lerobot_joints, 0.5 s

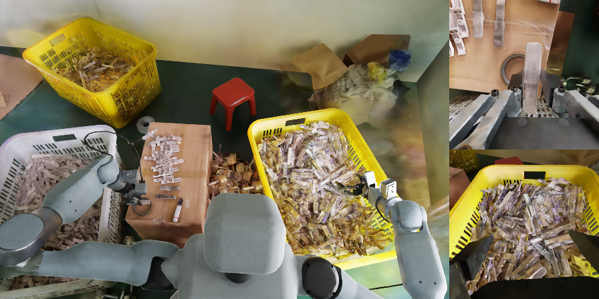R joints -134 27 104 113 64 -33 -32, 425 -455 199, 76 30 -58, 38 -93 1, 101. L joints 56 30 -3 -112 -39 9 59, 310 415 116, 3 -17 -99, -99 -13 -1, 22. Camera -145 26 1205, 57 3 -82, 5 -100 0
{"right_j1.pos": -133.8, "right_j2.pos": 27.5, "right_j3.pos": 103.8, "right_j4.pos": 113.0, "right_j5.pos": 63.9, "right_j6.pos": -33.4, "right_j7.pos": -32.2, "right_grip.pos": 100, "left_j1.pos": 56.0, "left_j2.pos": 29.9, "left_j3.pos": -2.7, "left_j4.pos": -112.5, "left_j5.pos": -39.1, "left_j6.pos": 9.3, "left_j7.pos": 59.2, "left_grip.pos": 22}

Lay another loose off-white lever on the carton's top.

{"right_j1.pos": -133.8, "right_j2.pos": 27.5, "right_j3.pos": 103.8, "right_j4.pos": 113.0, "right_j5.pos": 63.9, "right_j6.pos": -33.4, "right_j7.pos": -32.2, "right_grip.pos": 100, "left_j1.pos": 72.6, "left_j2.pos": 21.9, "left_j3.pos": -20.1, "left_j4.pos": -112.6, "left_j5.pos": -34.6, "left_j6.pos": 14.5, "left_j7.pos": 58.3, "left_grip.pos": 0}
